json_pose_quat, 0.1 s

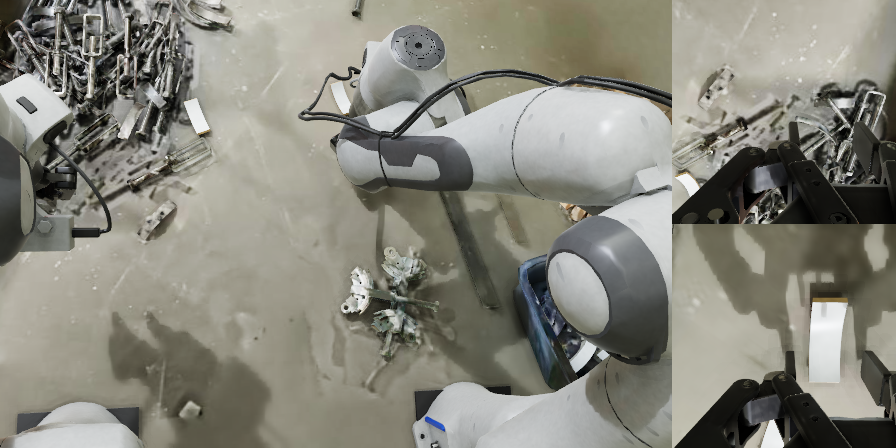R 490 -136 18, 0 1 -100, -61 79 1, 51. L 335 338 203, 0 0 -100, 0 100 0, 44. Camera 111 122 1046, 21 -20 -96, -5 -98 20
{"right": {"position": [0.490, -0.136, 0.018], "rotation": [0.000, 0.321, -0.947, -0.003], "gripper": 0.051}, "left": {"position": [0.335, 0.338, 0.203], "rotation": [0.001, 0.001, 1.000, 0.001], "gripper": 0.044}}

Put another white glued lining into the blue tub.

{"right": {"position": [0.492, -0.137, 0.015], "rotation": [0.000, 0.320, -0.947, -0.002]}, "left": {"rotation": [0.001, 0.000, 1.000, 0.000], "gripper": 0.043}}
